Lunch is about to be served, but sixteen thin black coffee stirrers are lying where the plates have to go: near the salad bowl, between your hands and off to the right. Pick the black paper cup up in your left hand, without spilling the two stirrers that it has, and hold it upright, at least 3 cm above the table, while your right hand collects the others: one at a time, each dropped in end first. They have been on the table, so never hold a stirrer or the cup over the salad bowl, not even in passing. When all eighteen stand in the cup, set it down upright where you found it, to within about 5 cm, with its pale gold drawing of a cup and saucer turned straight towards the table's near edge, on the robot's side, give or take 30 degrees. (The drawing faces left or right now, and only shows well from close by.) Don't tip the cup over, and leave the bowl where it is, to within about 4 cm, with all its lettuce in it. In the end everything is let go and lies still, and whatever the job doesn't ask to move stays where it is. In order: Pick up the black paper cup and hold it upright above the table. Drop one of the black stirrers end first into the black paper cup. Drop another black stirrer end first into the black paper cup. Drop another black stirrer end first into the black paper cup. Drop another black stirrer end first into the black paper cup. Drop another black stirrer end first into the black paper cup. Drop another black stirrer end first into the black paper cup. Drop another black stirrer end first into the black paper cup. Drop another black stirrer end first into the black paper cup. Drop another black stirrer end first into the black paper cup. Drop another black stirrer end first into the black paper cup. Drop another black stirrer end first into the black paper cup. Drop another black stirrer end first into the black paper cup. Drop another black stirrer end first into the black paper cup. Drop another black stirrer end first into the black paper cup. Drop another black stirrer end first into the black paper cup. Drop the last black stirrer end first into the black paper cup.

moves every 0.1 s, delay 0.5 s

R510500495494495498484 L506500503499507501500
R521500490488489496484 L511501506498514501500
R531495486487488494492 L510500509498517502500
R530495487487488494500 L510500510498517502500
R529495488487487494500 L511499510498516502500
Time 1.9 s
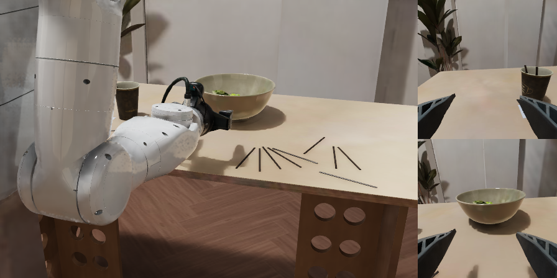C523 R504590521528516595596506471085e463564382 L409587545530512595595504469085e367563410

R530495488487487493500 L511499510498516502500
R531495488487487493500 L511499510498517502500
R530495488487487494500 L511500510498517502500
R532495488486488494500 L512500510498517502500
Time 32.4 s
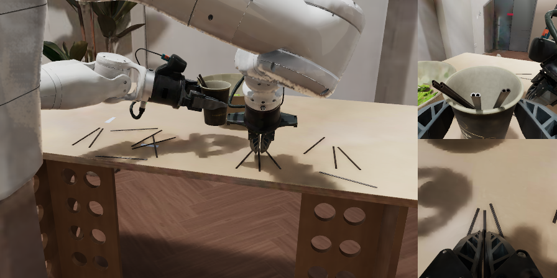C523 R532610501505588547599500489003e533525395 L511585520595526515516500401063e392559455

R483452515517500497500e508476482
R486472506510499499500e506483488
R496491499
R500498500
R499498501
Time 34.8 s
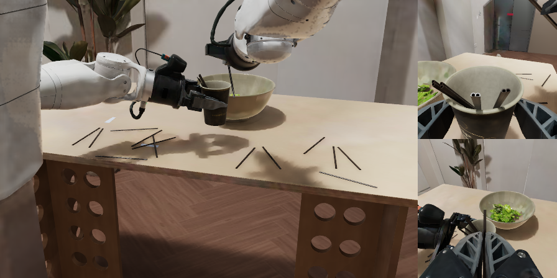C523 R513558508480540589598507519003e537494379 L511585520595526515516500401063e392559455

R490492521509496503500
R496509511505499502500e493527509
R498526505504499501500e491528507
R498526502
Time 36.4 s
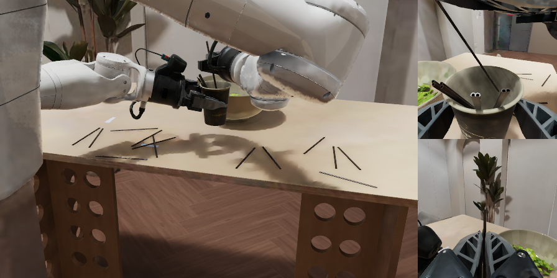C523 R504558526460503592592501540003e532526390 L511585520595526515516500401063e392559455

R501497500500500500508
hold
hold
hold
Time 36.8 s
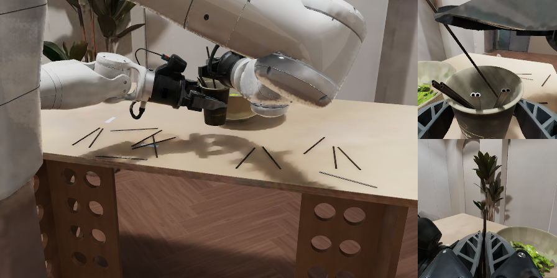C523 R504561525460503592592501540005e532527391 L511585520595526515516500401063e392559455

hold
R512498494494502498500
R524495487488503496500
R531492484486503494500
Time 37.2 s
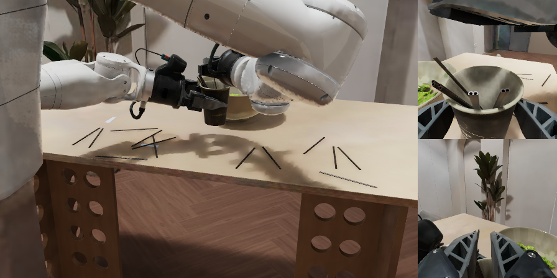C523 R504560525459503591591501541015e532525390 L511585520595526515516500401063e392559455

R531494483486502494500
R531500484485502493500
R530505484483503493500
R525513487483503493500
R522518489483503493500
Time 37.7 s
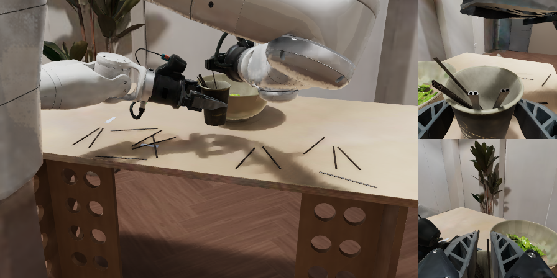C523 R509559522462515591593504538015e535519387 L511585520595526515516500401063e392559455

R518524492484503494500
R515525495486503494500
R511528496487503495500
R509530496487503496500
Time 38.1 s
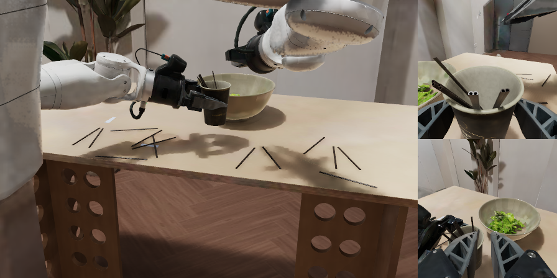C523 R521562515468540586594504533015e537507384 L511585520595526515516500401063e392559455

R509531497487503496500
R509530498487502496500
R508530498487502496500
R506530499488502496500
